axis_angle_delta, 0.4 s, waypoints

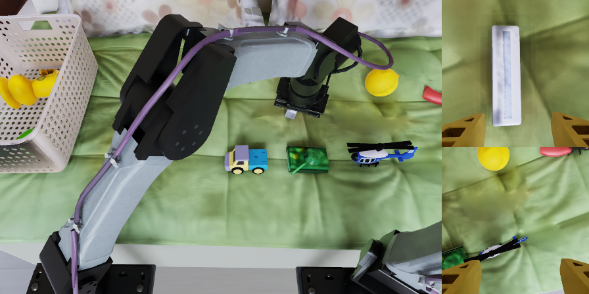R 282 -391 242, 41 -9 -91, -31 -95 -5, 54. L 383 -163 37, 40 -13 -91, -34 -94 -1, 44. Camera -76 1 547, 56 2 -83, 2 -100 -1

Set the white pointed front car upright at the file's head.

right position: 0.0 0.0 -0.2; rotation: 0.72 0.54 -0.44 0.6; gripper: 5.5
left position: 0.9 0.3 -2.2; rotation: 0.84 0.55 0.00 0.5; gripper: 4.3
